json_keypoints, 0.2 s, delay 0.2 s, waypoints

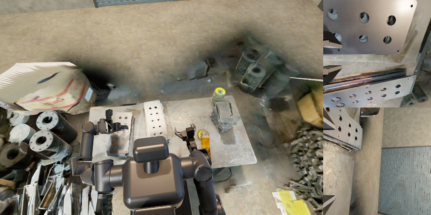R 363 -224 200, 96 15 -25, 16 -99 2, 107. L 426 207 100, 23 -56 -80, -9 -83 55, 35. Camera -185 -43 1363, 52 -3 -85, -10 -99 -2
{"right": {"points": [247.8, -241.2, 229.6, 352.9, -161.1, 199.0, 372.6, -286.1, 201.1]}, "left": {"points": [399.1, 274.1, 196.1, 423.8, 184.6, 115.3, 428.9, 229.9, 85.2]}}

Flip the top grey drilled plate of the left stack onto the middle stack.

{"left": {"points": [400.7, 280.3, 179.8, 424.9, 190.5, 99.3, 429.7, 235.4, 69.0]}}
